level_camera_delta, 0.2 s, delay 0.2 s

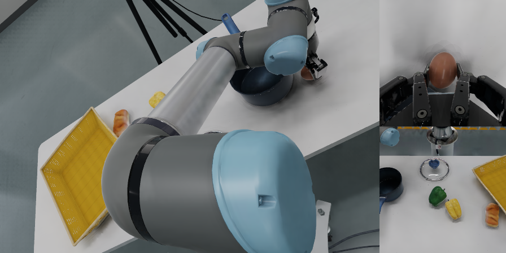R -37 732 512, 0 100 1, 42 0 -91, 44. Camera 760, -44 77 46, 87 50 0

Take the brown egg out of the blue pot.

R500502500500500500466
